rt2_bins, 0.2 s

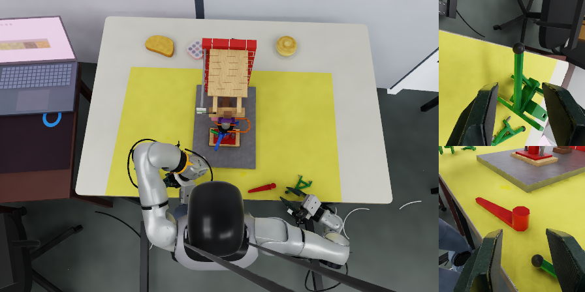R 131 -238 34, 59 78 -22, 80 -60 3, 37. L 153 168 63, -24 67 -70, -25 66 71, 38. Camera -5 0 1024, 30 -1 -96, 0 -100 1

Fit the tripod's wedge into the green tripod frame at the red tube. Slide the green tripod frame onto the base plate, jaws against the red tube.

0 134 136 123 126 132 128 152 123 136 119 126 129 131 186
